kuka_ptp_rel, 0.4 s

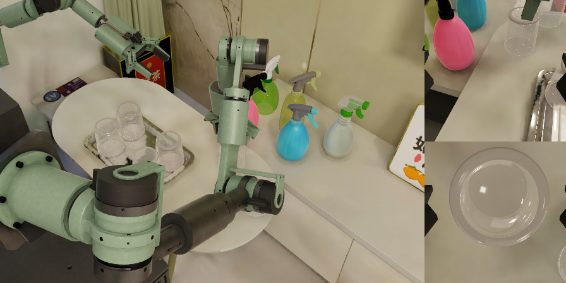R joints 154 -87 -97 -78 21 125 17, 530 -176 108, 17 4 -98, 26 -96 0, 73. L joints 48 66 -60 -102 -74 53 21, 517 95 210, 23 -88 -43, -97 -25 0, 74. Camera -176 -764 1044, 50 47 -72, 69 -73 0

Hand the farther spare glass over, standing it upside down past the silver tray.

R: PTP_REL {A1 -2.56, A2 -0.09, A3 -0.75, A4 0.44, A5 -0.36, A6 -3.17, A7 -0.17}
R: GRIP(75.4)
L: GRIP(75.4)
